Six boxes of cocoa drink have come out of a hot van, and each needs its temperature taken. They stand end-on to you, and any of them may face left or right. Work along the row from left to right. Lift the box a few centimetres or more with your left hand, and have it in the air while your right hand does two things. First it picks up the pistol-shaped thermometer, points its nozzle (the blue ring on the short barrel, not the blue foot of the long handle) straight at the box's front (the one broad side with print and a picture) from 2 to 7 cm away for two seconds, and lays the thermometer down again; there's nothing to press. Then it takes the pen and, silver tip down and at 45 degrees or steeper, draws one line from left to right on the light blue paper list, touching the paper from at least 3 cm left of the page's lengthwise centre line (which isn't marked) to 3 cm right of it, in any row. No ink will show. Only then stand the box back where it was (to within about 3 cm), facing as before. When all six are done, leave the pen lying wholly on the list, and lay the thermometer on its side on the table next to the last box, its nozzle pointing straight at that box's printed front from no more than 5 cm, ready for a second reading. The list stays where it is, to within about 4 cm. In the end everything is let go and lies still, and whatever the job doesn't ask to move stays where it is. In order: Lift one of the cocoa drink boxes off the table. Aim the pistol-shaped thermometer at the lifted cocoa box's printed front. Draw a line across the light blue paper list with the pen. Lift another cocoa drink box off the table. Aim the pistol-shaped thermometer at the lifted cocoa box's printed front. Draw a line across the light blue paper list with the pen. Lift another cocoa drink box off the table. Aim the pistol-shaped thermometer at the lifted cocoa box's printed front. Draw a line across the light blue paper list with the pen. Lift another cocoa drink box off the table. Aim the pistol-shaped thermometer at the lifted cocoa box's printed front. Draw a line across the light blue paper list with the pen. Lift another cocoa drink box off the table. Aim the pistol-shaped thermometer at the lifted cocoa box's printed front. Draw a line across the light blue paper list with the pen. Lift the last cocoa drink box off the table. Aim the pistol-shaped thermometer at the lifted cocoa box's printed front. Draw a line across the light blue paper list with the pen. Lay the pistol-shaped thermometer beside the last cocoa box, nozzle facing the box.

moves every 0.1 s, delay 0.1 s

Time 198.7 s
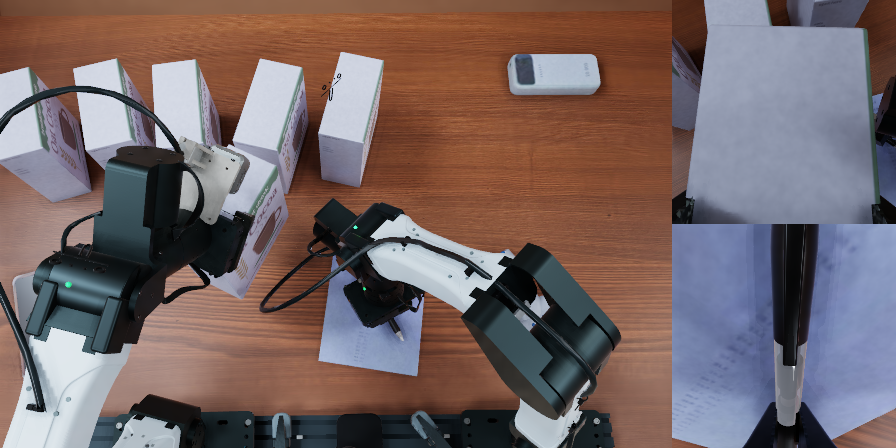C572 R520722286511597480589499546010 L468661311527579555590499457061

R501501499500500500536
R501501499500500500536
R501500499500500500522
hold
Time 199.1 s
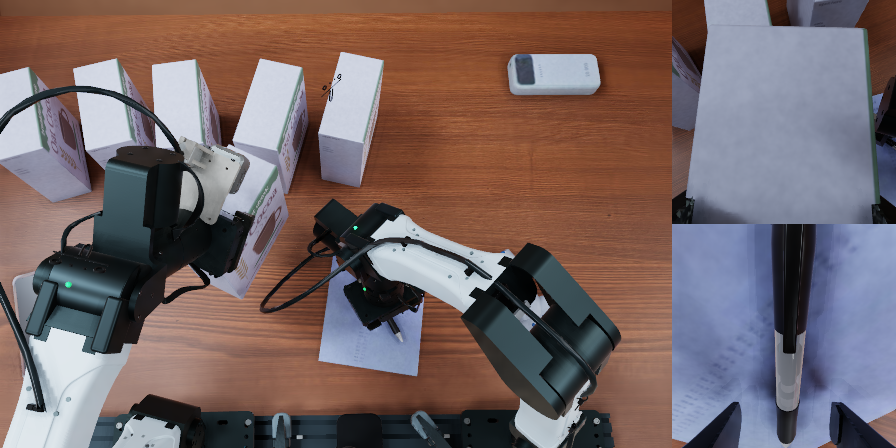C572 R520722286511597480589499546044 L468661311527579555590499457061

R501483499
R501466499
R499451502
R491440512506500507500
